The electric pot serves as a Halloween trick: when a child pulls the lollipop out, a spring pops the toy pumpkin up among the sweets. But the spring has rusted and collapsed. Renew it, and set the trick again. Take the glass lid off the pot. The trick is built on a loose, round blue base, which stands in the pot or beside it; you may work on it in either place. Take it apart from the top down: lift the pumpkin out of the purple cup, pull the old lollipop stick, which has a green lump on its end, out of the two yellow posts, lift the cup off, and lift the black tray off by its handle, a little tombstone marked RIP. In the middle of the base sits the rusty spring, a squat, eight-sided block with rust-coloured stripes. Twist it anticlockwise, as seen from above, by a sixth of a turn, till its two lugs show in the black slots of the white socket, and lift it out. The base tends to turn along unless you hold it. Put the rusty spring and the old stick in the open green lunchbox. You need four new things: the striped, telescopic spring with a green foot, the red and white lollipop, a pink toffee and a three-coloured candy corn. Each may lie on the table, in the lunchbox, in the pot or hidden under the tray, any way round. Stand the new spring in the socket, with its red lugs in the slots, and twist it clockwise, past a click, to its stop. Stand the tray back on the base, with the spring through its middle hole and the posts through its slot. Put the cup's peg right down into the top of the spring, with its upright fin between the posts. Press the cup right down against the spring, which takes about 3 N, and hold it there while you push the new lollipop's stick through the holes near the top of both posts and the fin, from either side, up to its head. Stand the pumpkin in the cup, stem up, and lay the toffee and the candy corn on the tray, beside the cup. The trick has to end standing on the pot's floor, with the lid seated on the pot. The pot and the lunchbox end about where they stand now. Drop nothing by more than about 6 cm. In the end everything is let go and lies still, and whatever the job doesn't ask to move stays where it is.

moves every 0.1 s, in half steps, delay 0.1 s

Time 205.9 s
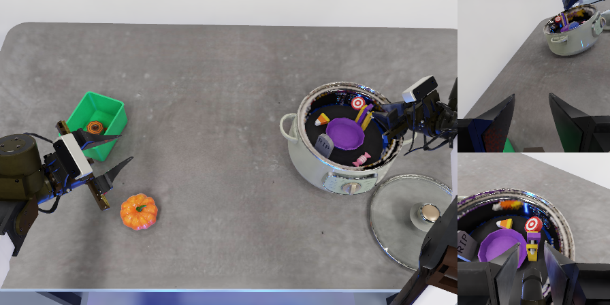C561 R583686379450561561579504561029 L453664344570535562546544423042

R444492469495484496500 L453482469
R435494470494482493500 L454480470
R434498471494482493500 L457482469
R436500472496484494500 L455482468
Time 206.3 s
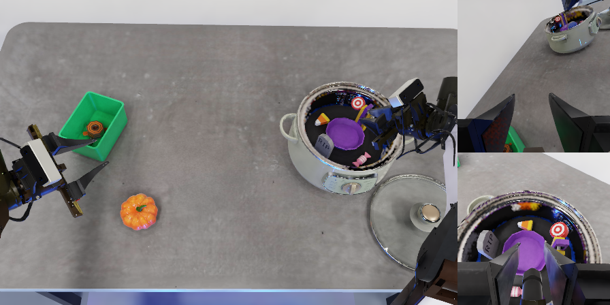C561 R573684374446565554573504568028 L443660339570535562546545423042

R429500473496484494500 L453480467
R430498474496486494500 L475488477
R430498474494486493500 L496500489
R431498472494486493500 L504502497
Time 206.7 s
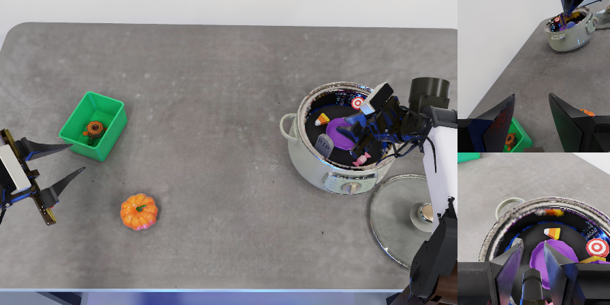C561 R559685369443568546565503576028 L436657335570535562545545423042

R431498472496486494500
R431500472496486494500
R430498474497486492500
R430498474497486492500
